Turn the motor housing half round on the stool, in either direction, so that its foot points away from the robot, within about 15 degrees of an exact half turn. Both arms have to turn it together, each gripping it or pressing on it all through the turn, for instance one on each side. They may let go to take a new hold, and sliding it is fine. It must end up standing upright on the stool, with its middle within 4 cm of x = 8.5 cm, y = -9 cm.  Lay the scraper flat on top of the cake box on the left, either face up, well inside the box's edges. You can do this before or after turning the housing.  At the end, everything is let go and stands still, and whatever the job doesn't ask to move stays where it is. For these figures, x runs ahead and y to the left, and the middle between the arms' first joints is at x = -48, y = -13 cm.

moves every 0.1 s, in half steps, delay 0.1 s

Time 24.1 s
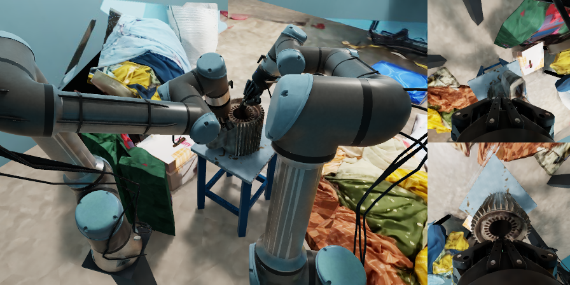C547 R528682459453588495512501401001 L512686435513596525449485585002

R504564498 L500564500
R503556497 L500556500
R505542494 L499544501
R507532493 L497532503
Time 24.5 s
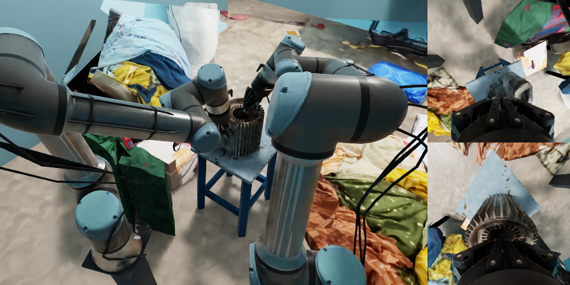C547 R528690459453588495512501401001 L512694435513596525449485585002

R509520490 L495522506
R513512488 L493514507
R515508486 L489508509
R515502486 L489504509
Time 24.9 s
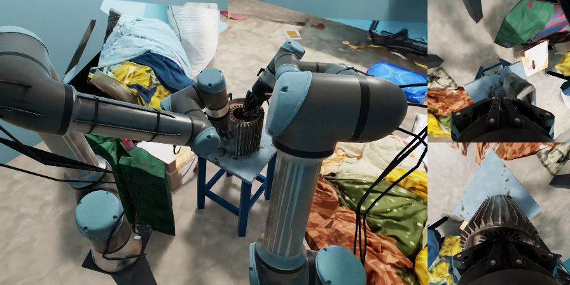C547 R529693458453588495512500401001 L511697436513596525449485585002

R512498487 L487502512499504501498
R509498490 L485502514500508503498
R506498490500506500500 L481502518502516504498
R504498490500508500500 L480502522503522503498
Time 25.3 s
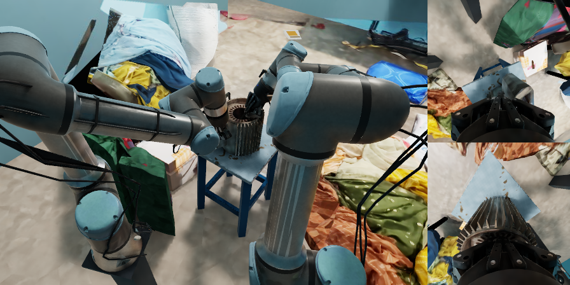C547 R530693457453588495512501401001 L510697437513596525450485585002

R502498489500512500500 L475502528504534504498
R499498486499516501500 L471502536506542505498
R496498483499520501500 L464502546509556505498
R493498483499524501500 L461502553510566506498
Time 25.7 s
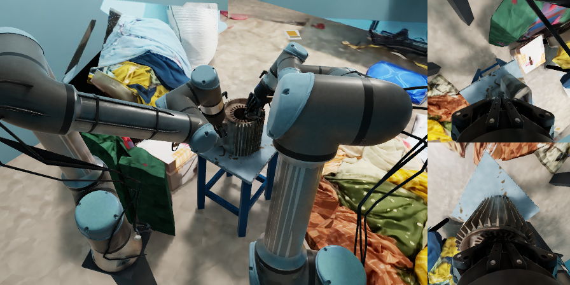C547 R530693455453588497508501400001 L507697440514596524462483591002

R491498484499526501500 L462502560512574505498
R489498482499528501500 L463502566513578506498
R485498484499528501500 L469502571514580505498
R482498484500530503500 L475502574516582503498
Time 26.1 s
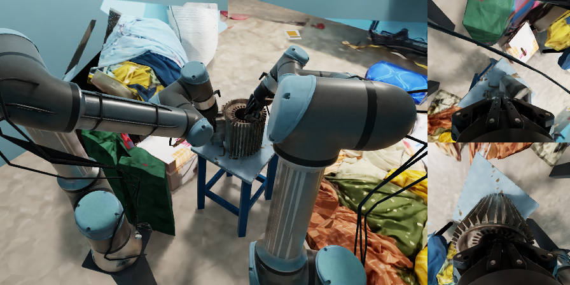C547 R529693454452588502497500400001 L503697447519595524490478597002

R478498486500530503500 L482500578516582501498
R477498487500530503500 L486500579514584499498
R474496490500528503500 L493500580515584498498
R473496492500528503500 L499500579515584498498
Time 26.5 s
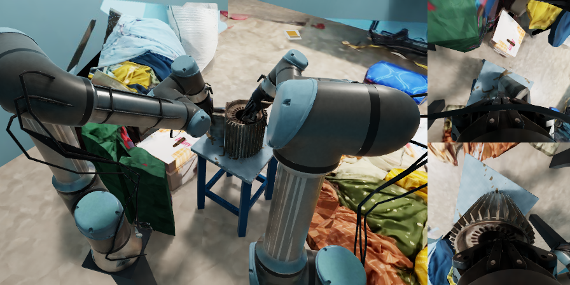C547 R527693453452587508485500401001 L500698456526594521524472593002

R471496496501528501500 L507500579515582495498
R472496499501528501500 L513500579515582495498
R472498502501530501500 L520500577514582494498
R473498506500530503500 L526500576514582491498
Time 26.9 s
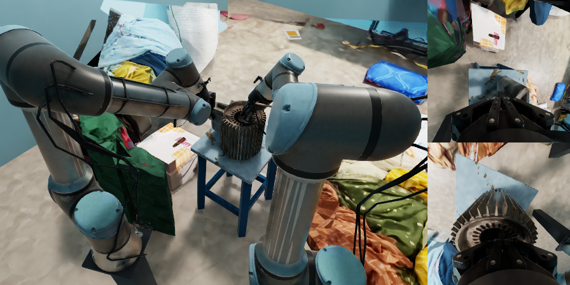C547 R524693452453587514473501404001 L501698465534593516553467578002

R474498509500530503500 L531500573512584489498
R474496511500528503500 L535502572512584489498
R474496514500528503500 L542502567511584488498
R475496516500528503500 L546500565509582487498
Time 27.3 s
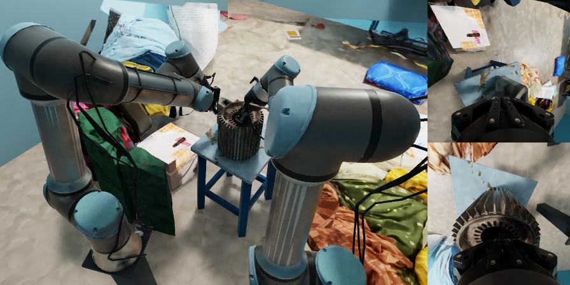C547 R521693454454587520462501408001 L504698473542591508575461553002

R477498517500528503500 L552500559509582487498
R477500520500528503500 L556500558508582485498
R480500522500528503500 L560500550505582486498
R480500525501530501500 L564500546505584486498
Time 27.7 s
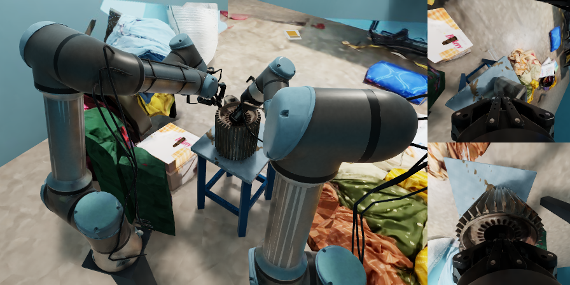C547 R518692456456586525451500413001 L510698481547588495587456523002

R483500528501530501500 L566500540503584484498
R485500529501530501500 L569500534502584483498
R486498531501528501500 L570500527501584484498
R489498533501528501500 L571500523499582483498
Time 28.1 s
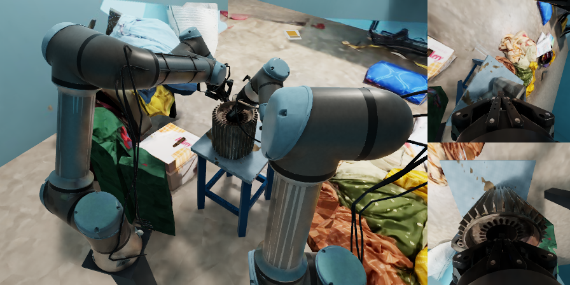C547 R516692459459586531441501420001 L518698486547586480587450492002

R489496536501528501500 L572500516498582485498
R494496537501528501500 L573500509495582485498
R495496539501530501500 L572500500495582485498
R498496538503530503500 L572500494492584485498
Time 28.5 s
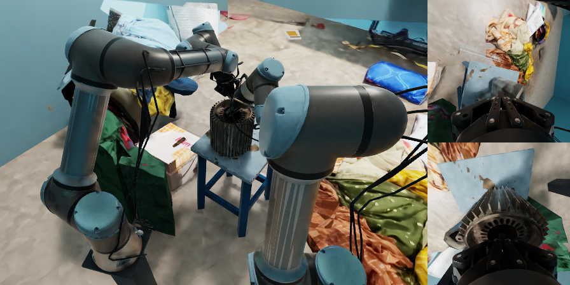C547 R515692464463586535432501427001 L526698488543583464576445464002

R501498535501528501500 L565500491492576488498
R500498533503524503500 L557500487492570488498
R500498527501520501500 L546500487492558491498
R501498523501516501500 L536500487494546492498
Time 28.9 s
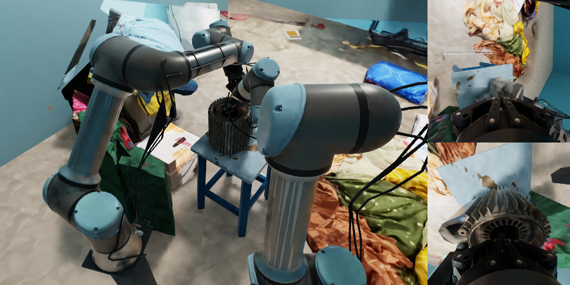C547 R515692468467585540424501435001 L534698488533580449558441444002

R499498516501510501500 L525500490496532496498
R499498510501506501500 L515502492497520497498
R500498506 L510502495499510499498
R500498503 L505502497
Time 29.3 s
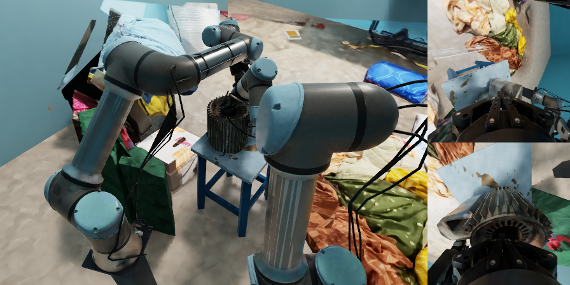C547 R515692470469585542421501439001 L537698487526578443547438437002

L504502498
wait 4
R501496493 L495494506
R503494484 L487488512
R503482479 L484470515
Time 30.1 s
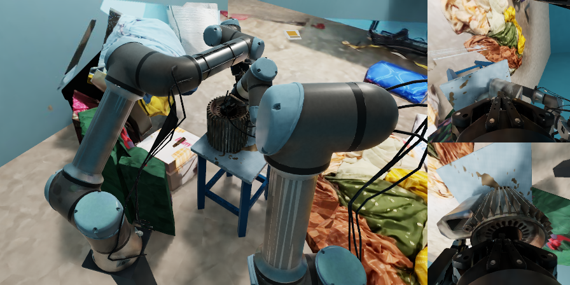C547 R515692470469585542420501440001 L538698486526578443546438437002

R504472474 L480452517
R506450476 L478422518
R504434477 L478396518
R514414472500500500514 L460376515500500500514
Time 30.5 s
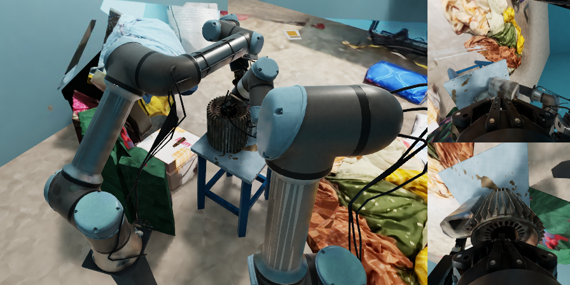C547 R516689467469585543420501440001 L536693488526577442546438437002

R524398470 L440362513500500500506
R548396465500500500525 L404376503500500500526
R566402459500500500525 L375392496501500499526
R587412454500500500536 L351414490501500499533
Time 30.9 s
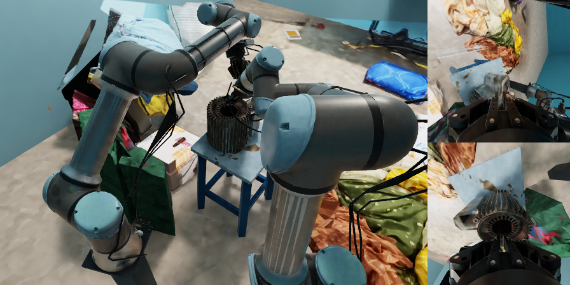C547 R518678464469585542420501440013 L530678489526577442546437437012

R599424452500500500532 L336430485501500499537
R607434448500500500540 L329440482500500500540
R610438448500500500540 L325446480500500500537
R602446452500500500540 L332450479501500501540
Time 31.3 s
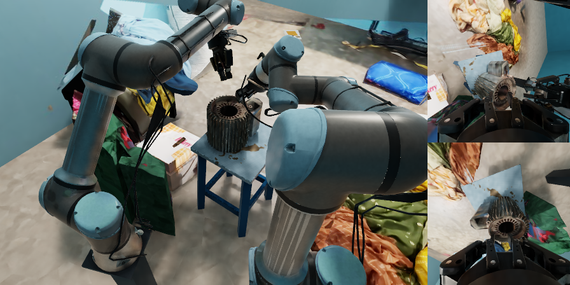C547 R530669459469585542420501440042 L512669488526577442545437437044

R594452455500500500534 L339454480501500501534
R577460464500502500530 L363460482501500501529
R563468471499502501523 L386468487500500500524
R543478479499500501514 L420476490500500500510
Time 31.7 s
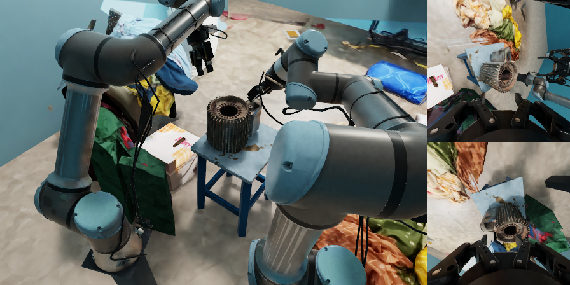C547 R541663454469585542420501440076 L493664486526577442545438436079

R526486486499500501508 L449484494500500500507
R514492491 L471490496
R507494495 L483494498
R503496497 L490496499
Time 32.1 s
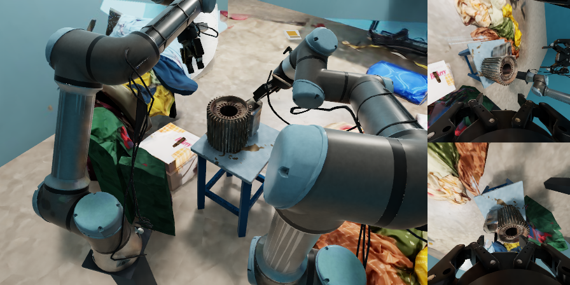C547 R545661452468585542420500440087 L486662485525577442545437436088

R501496499 L493498499
L494498500
L494498500
L497498500
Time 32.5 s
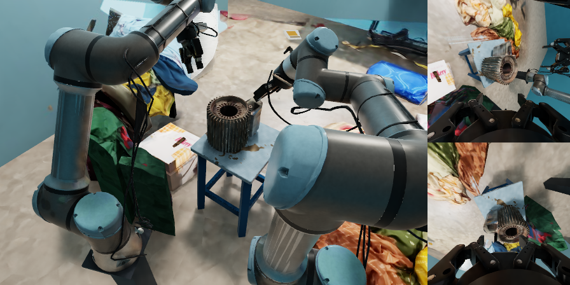C547 R545661452468585542420500440087 L486661485525577442545437436088

hold
hold
hold
hold
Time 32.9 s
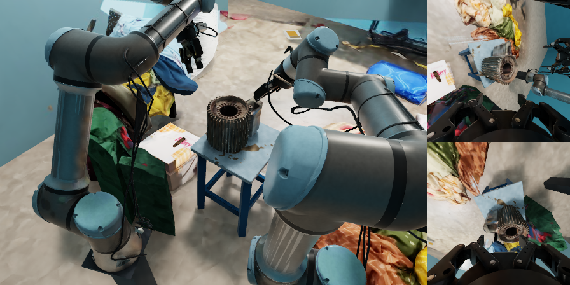C547 R545660451468585542420500440087 L486661485525577442545437436088

hold
hold
hold
hold
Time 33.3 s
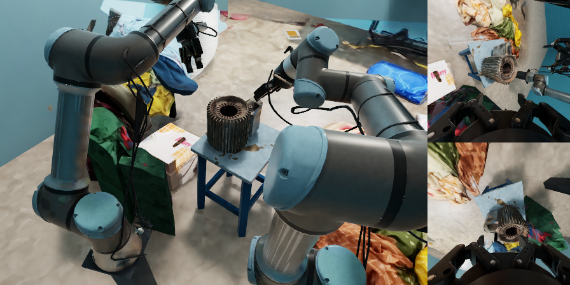C547 R545660451468585542420500440087 L485661485525577442545438436088

hold
hold
hold
hold
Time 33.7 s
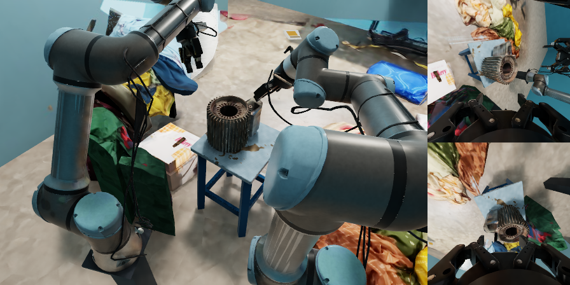C547 R545660451468585542420500440087 L485661485525578442545438436088

done
